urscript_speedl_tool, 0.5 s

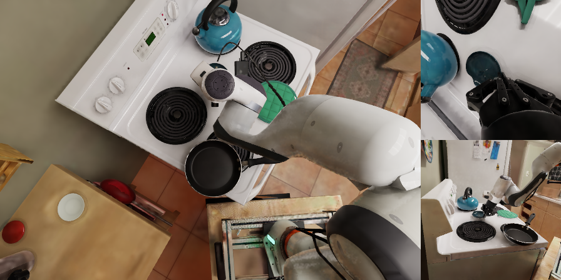R 21 724 374, -1 91 42, 1 42 -91, 7. Camera 749, 1 97 22, 100 -1 0

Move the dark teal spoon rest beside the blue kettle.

speedl(in_tool([0.000, 0.000, -0.028, 0.00, 0.00, 0.00]), a=5)
rq_move(196)
